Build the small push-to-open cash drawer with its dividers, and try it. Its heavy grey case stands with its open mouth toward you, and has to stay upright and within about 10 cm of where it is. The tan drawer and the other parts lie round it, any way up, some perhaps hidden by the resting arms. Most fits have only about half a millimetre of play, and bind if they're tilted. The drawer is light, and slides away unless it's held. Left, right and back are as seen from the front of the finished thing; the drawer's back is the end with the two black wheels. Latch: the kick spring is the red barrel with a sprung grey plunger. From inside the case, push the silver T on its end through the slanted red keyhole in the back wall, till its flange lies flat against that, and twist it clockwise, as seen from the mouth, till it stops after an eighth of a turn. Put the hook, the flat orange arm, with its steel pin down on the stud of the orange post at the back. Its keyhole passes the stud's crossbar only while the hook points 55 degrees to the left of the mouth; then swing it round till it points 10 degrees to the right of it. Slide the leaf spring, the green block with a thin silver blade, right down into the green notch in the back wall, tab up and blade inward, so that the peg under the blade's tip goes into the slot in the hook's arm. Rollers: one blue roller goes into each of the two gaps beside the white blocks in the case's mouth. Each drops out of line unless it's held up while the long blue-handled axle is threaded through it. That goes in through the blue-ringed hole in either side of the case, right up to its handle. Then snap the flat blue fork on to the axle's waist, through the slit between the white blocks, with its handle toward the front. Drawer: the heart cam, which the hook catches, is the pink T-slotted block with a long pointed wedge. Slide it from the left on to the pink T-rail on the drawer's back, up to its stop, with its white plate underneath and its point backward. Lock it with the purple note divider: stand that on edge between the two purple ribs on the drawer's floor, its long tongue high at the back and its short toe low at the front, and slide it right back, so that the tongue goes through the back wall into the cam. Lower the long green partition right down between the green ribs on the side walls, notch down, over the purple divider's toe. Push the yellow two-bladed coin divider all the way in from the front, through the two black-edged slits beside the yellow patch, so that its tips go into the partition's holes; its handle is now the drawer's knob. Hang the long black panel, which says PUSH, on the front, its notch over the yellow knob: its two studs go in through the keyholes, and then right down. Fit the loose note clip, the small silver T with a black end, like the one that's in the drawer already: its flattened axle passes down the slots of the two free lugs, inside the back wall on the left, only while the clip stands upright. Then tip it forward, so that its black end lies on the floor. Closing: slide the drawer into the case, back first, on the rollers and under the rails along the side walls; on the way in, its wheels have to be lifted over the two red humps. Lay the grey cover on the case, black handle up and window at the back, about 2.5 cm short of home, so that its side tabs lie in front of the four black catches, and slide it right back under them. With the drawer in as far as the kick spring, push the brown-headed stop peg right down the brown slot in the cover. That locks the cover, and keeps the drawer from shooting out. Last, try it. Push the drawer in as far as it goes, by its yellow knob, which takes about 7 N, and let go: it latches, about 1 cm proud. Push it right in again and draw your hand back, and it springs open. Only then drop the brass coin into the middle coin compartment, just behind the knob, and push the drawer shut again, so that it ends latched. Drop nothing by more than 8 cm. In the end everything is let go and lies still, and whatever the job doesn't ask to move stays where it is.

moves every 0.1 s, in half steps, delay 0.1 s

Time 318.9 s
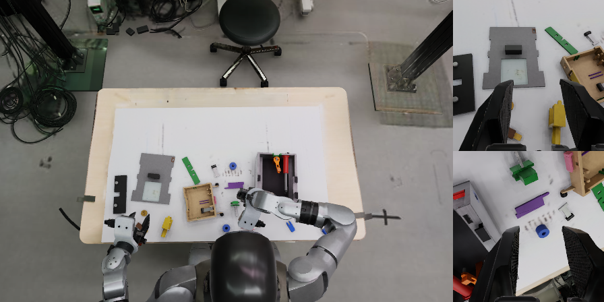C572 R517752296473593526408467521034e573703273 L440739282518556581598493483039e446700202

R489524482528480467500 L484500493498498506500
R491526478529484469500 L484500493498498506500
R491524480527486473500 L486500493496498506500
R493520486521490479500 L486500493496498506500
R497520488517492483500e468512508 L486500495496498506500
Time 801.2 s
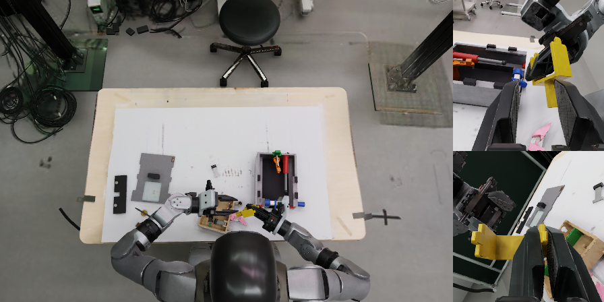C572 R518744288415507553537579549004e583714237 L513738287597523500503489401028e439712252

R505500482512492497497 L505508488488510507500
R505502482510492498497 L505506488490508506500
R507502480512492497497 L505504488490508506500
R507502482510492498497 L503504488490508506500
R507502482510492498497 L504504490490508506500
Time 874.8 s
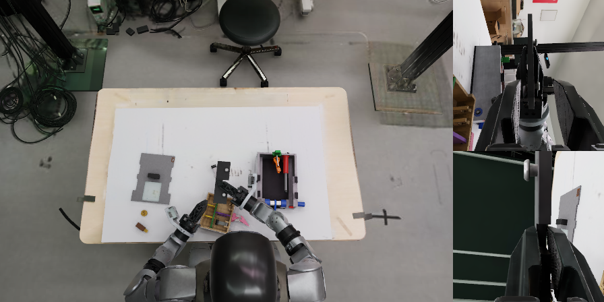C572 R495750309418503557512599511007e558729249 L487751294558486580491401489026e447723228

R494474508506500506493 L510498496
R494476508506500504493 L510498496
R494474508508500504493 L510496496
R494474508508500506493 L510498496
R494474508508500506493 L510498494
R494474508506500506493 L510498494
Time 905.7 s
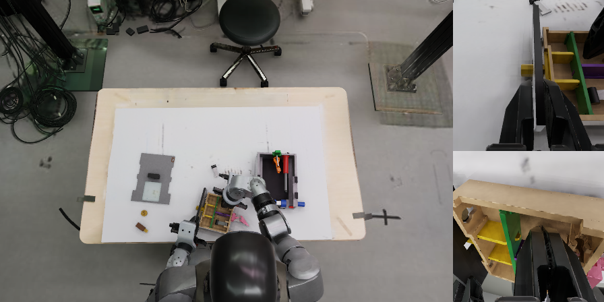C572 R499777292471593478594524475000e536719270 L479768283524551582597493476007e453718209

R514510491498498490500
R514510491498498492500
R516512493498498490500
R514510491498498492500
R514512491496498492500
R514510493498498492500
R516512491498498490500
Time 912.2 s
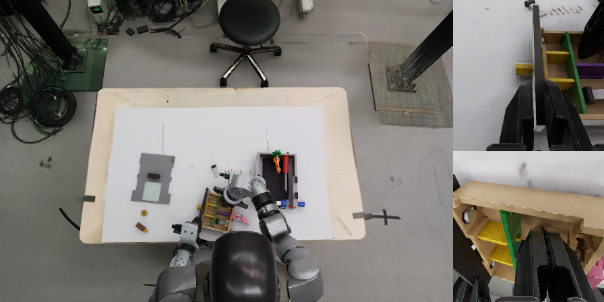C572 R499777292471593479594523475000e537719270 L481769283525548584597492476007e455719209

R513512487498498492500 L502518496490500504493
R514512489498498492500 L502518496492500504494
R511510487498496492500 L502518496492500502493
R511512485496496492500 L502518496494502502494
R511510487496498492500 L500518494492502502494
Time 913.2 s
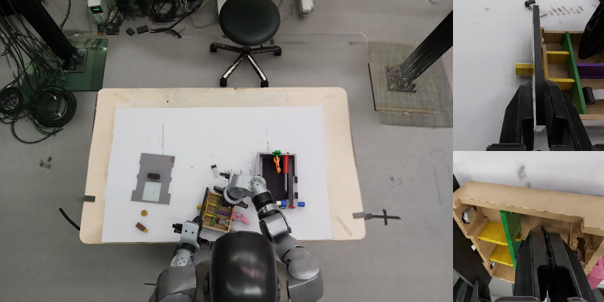C572 R500777293472594479594523474000e537718270 L481769284524549584597493477007e455719209

R511512485496496492500 L500518494492502502494
R511512485496496492500 L500518494492502502494
R511512485496496492500 L500518494492502502494
R513512487498496492500 L500518494492502502494
R513512487498496492500 L502512496492502502494
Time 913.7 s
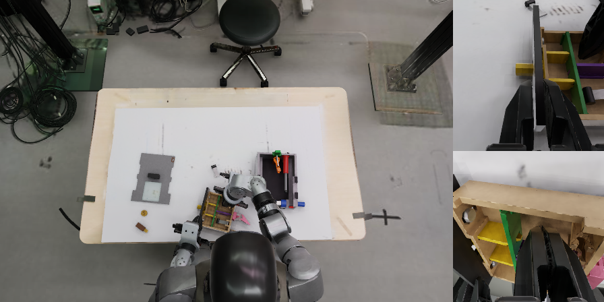C572 R500777293472594479594523474000e536718270 L481769284524549584597493477007e455719209

R511512487498496492500 L502508496490502504494
R511512487496498492500 L502508496490502502493
R511512487496498492500 L502508496494502502493
R513512485496496492500 L502508498
R513512485496496492500 L502506498
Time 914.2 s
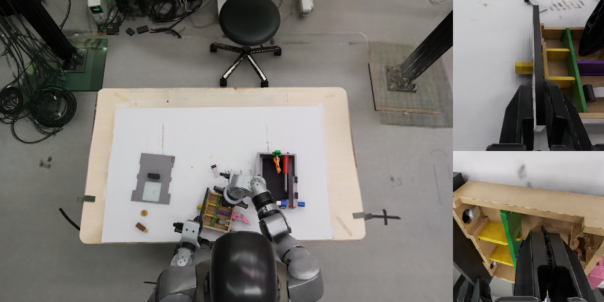C572 R500777293472594479594523474000e537718270 L482769284524552582597494476007e454719209

R511512487496496492500 L502506498
R511512487496498492500 L500506498
R513512487498498492500 L502506498
R513512487498498492500 L502506498
R511510487498496492500 L502506498
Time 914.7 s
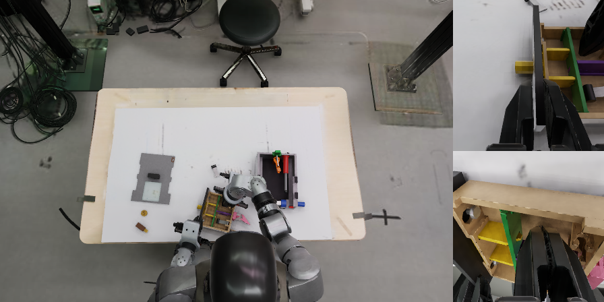C572 R500777292471594479594523475000e537718270 L482769284524552582597494476007e454719210

R511512487496496492500 L500506498
R511512485496496492500 L500506498
R511512485496498492500 L500504498
R513512487496498492500
R511510487496498492500
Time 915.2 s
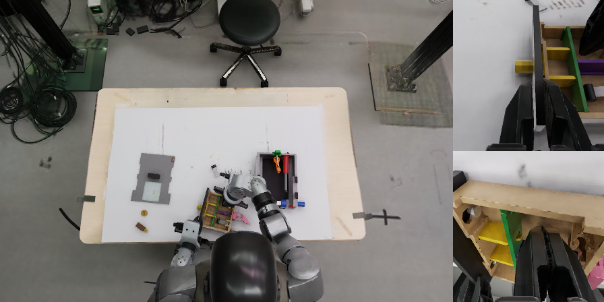C572 R500777292471594479594523475000e537718270 L482770284524552582597494476007e454719210

R511512485496496492500
R511512487496496492500
R511512487496496492500
R511512487496498492500
R513512487498498492500
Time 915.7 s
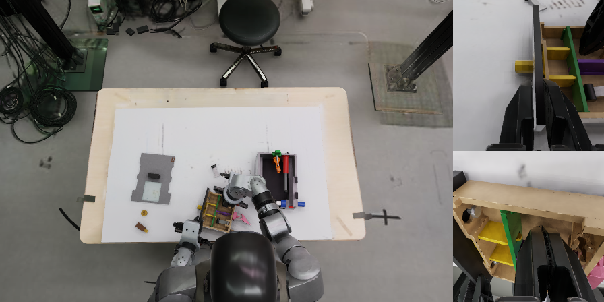C572 R500777292472593479594523474000e537718271 L482770284524552582597494476007e454719210

R513512487498498492500
R511510487498496492500
R511512487496496492500
R511512487496496492500
R511512487496498492500
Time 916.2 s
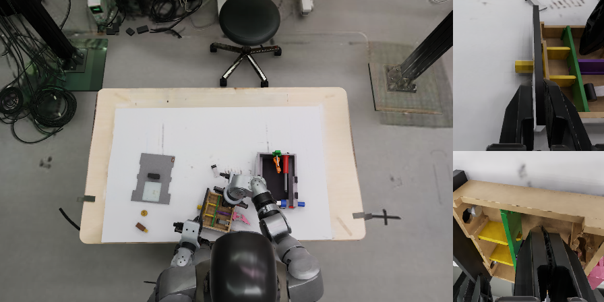C572 R500777292471593479594523475000e537719270 L482770284524552582597494476007e454719210

R513512487498498492500
R513512487498498492500
R511510487496498492500
R511512487496498492500
R511512487496496492500
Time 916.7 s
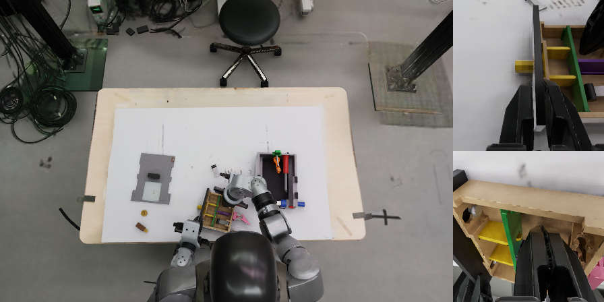C572 R500777292471593479594523475000e537719270 L482770284524552582597494476007e454719210

R511512487496496492500
R511512485496498492500
R511512487498498492500
R511510487498498492500
R511510487496498492500
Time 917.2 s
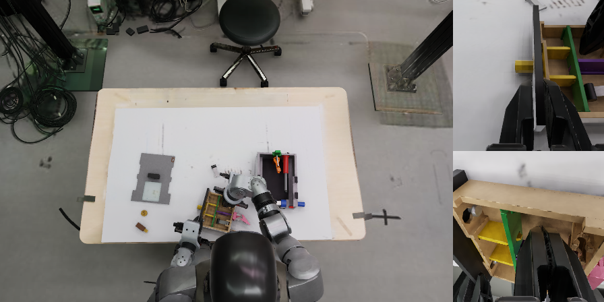C572 R500777292471594479594523475000e537719270 L482770284524552582597494476007e454719210

R511512487496498492500
R511512487496496492500
R511512487496496492500
R513512487496498492500
R513512487496498492500
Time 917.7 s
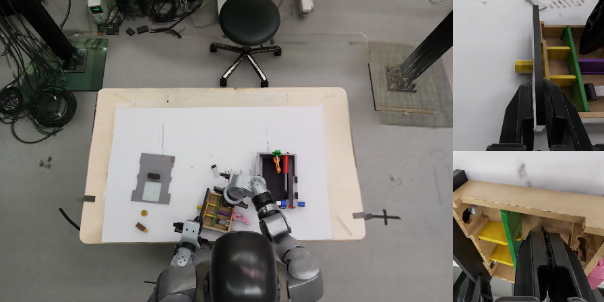C572 R500777292472594479594523475000e537718270 L482770284524552582597494476007e454719210

R511512487498498492500
R511512487496498492500 L500494502500500500514
R511512487496498492500 L500488504500500500512
R511512487496498492500 L498486506502498500509
R511512487496498492500 L495484512506496500500
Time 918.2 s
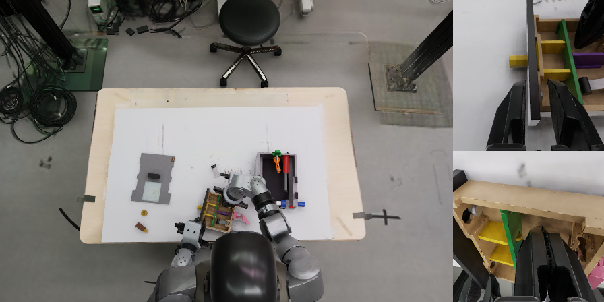C572 R500777292472594479594523475000e537718270 L483770282526555579596493474017e454719210

R511512487496498492500 L495486512506496500500
R511512487496498492500 L495486512506496500500
R511512487498496492500 L495486512506496500500
R513512487498496492500 L495486512506496500500
R513512487498496492500 L495488512506496500500
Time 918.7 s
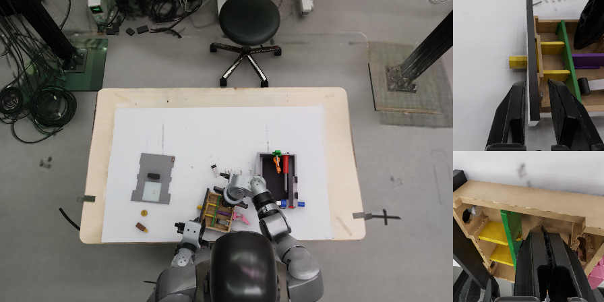C572 R500777292472594479594523475000e536718270 L483770282526555580596493474017e454719210

R513512487496498492500 L494490510506496500500
R511512487496498492500 L494492508
R511512487496498492500 L494492508
R513512487496498492500 L494494506
R513512487496496492500 L494494506
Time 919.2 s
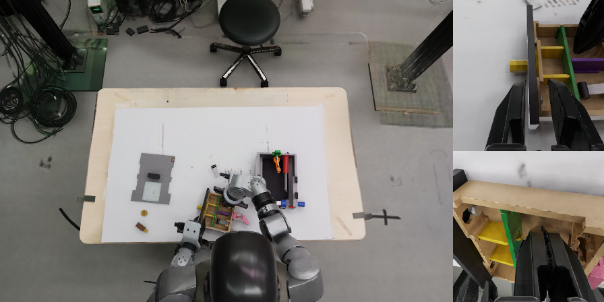C572 R500777292472594479594523475000e537718270 L483769283526554580596493474017e454719210

R511512487498496492500 L494494506
R511512487498498492500 L494496506
R513512487498498492500 L494494506
R511510487496498492500 L494496506
R511510487496498492500 L494494506
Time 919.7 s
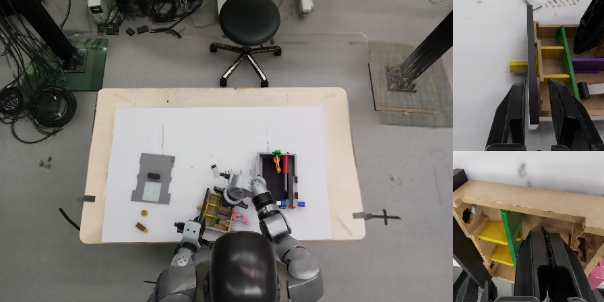C572 R500777292471594479594523475000e537719270 L483769283526554581596493474017e454719209

R511512487496498492500 L494494506
R511512487496498492500 L494494506
R511512487496496492500 L494494506
R511512487496498492500 L492492496
R513512487496498492500 L491488484
R511512487498498492500 L491486474
R511512487498498492500 L491484476
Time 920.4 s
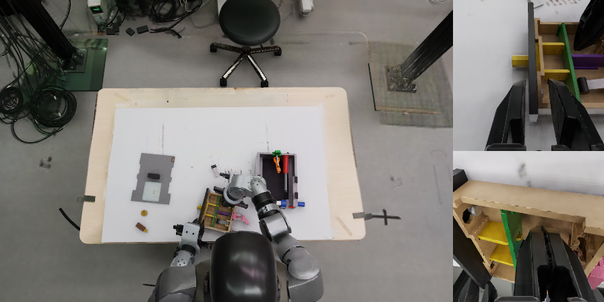C572 R500777292471593479594523475000e537718270 L482769280525554581597492475017e454717208

R511510487496498492500 L493486486
R511510487496498492500 L496486490
R511512487496498492500 L496488490
R511512487496496492500 L496488490
R511512487496496492500 L496488492
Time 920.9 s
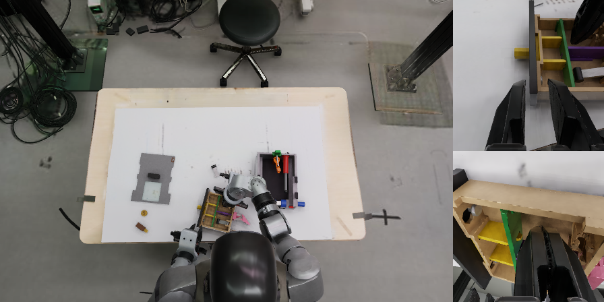C572 R500777292471594479594523475000e537719270 L480767276524553581597493476017e453714205

R511512487496498492500 L496488492
R511512487498498492500 L496490490
R513512487498498492500 L498490490
R511510487498498492500 L498492494
R511510487496498492500 L498494498
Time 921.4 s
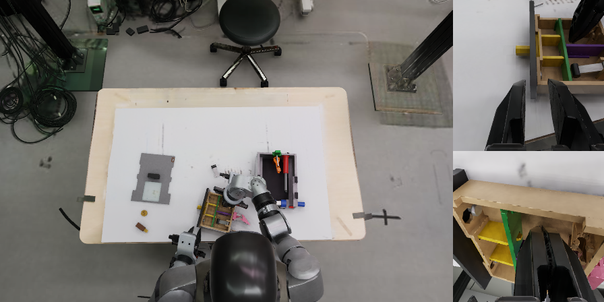C572 R500777292471594479594523475000e537719270 L480765274524553581597493476017e452711203

R511512487496498492500
R511512487496496492500
R511512487496496492500
R513512487496498492500
R513512487496498492500
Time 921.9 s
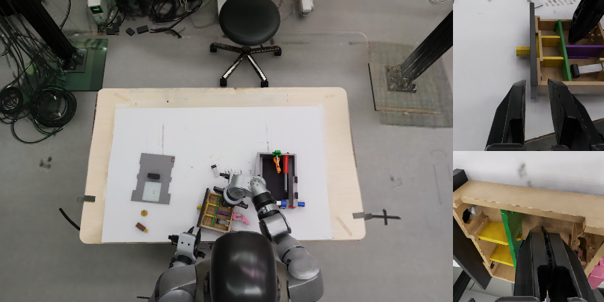C572 R500777292472594479594523475000e536718270 L479765274524553582597493476017e452711203

R513512487496498492500
R513512487496498492500
R511512487496498492500
R513512487496498492500
R513512487496496492500
R511512487496496492500
R513512487496498492500
R513512487498498492500
R513512487498498492500
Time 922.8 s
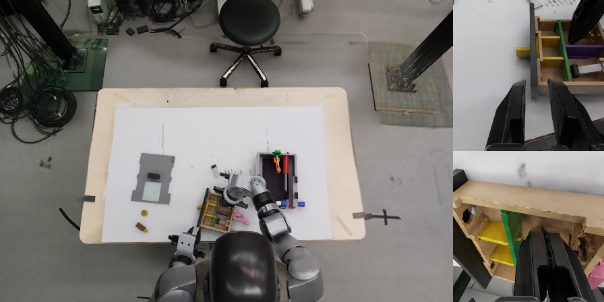C572 R500777292472593479594523475000e536718270 L479764274524552582597493476017e452711203

R511510487498498492500
R511512487496498492500
R511512487496496492500
R513512487496496492500
R513512487496498492500
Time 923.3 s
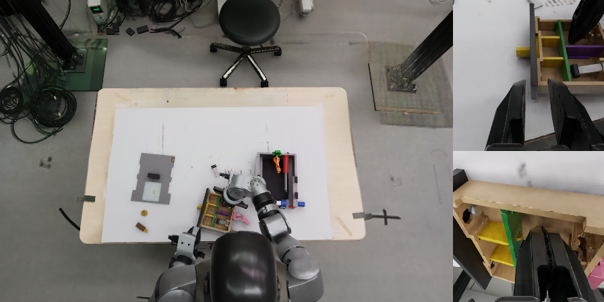C572 R500777292472594479594523475000e536719270 L479764274524552582597493476017e452711203

R513512487496498492500 L489480519512500497500
R514512489498498492500 L480458537524502497500
R513512487498498492500 L470442547532502494500
R511512487496498492500 L468438546532502496500
R511512487496498492500 L466432544534502496500
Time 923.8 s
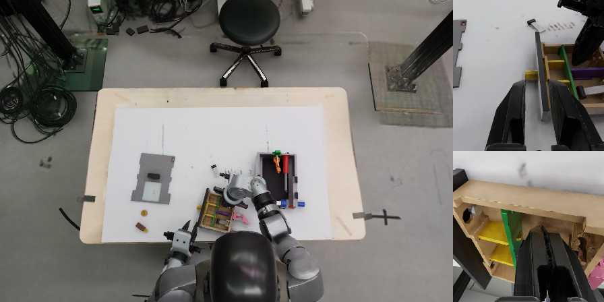C572 R500777292471594479594523475000e537719270 L476757279527541587596495473017e451711204

R511512487496498492500 L466428540536502498500
R511510487496498492500 L475452527524500499500
R511512487496496492500 L485478515512500499500
R511512487496496492500 L492494506
R513512487496496492500 L494498504
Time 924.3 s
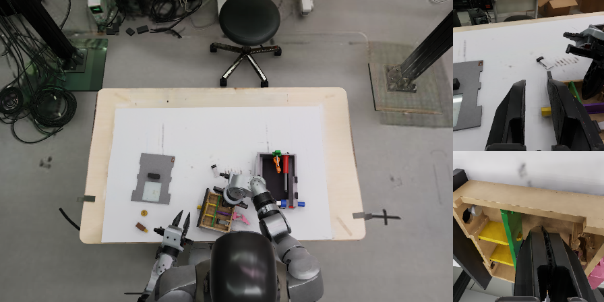C572 R500777292472594479594523475000e536718270 L472747285529525593596499471017e449710205

R513512487498498492500 L494498504
R513512487498498492500 L494498504
R512512489498498492500 L494498504
R511510487496498492500 L494498504
R511512487496498492500 L496500504
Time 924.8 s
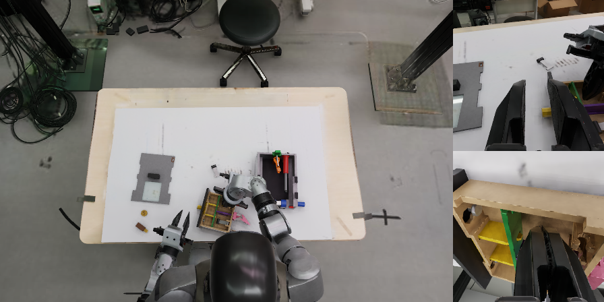C572 R500777292471593479594523475000e537719270 L472747285529525593596499471017e448710205

R511510487496498492500 L496500504
R511512487496496492500 L496500502
R511512487496498492500 L496500502
R511512487496496492500 L496500502
R513512487498498492500 L496500502
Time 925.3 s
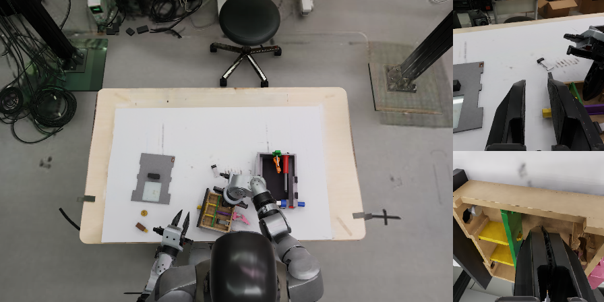C572 R500777292472593479594523475000e536718270 L472747285529524593596499471017e448710205

R513512487498496492500
R512510489498498492500
R511510487496498492500
R511510487496498492500
R511512487496498492500
R513512487498496492500
R513512487496496492500
R512512489496498492500 L500476500
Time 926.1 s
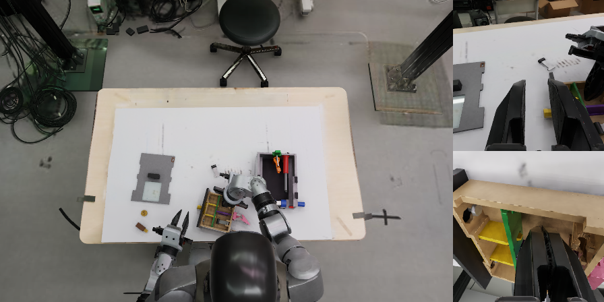C572 R500777292471593479594523475000e537719270 L471747285528524593596499471017e448710205

R511512487496498492500 L500454500
R513512487498498492500 L502460500
R513510487498496492500 L502478504
R511510487496498492500 L500494502
R511512487496498492500
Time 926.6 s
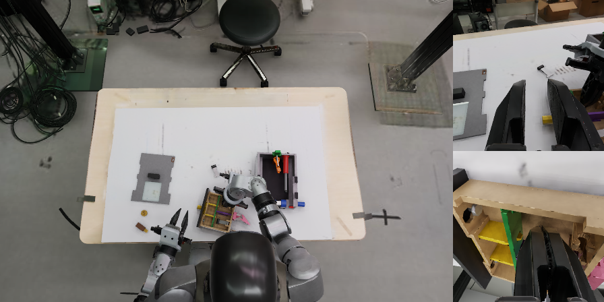C572 R500777292471593479594524475000e537719270 L471741286529524593596499471017e446706204

R513512487496498490500
R513512487496496490500
R511512487496498492500
R511512487496498492500
R511510487498498492500
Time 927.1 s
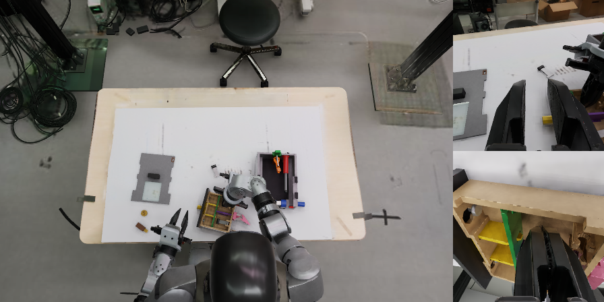C572 R500777292471593479594523475000e537718270 L471741286528524593596499471017e446706204

R511512487498498492500
R512510489498496492500
R513512487496496492500
R513512487496498492500
R511512487496498492500
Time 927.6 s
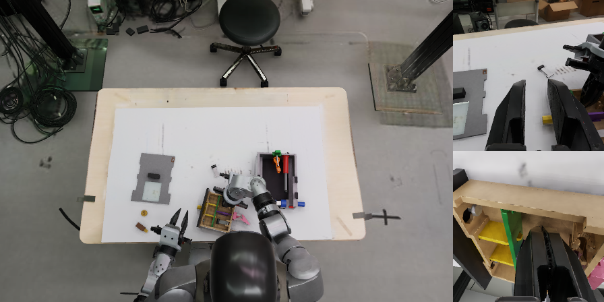C572 R500777292471594479594523475000e536719270 L471741285528524593596499471017e447706204

R514512489496498492500
R513512487496498492500 Le512506493
R513512487496496492500 Le533516480
R514512489498498492500 Le541518478
R511512487496498492500 Le525512487
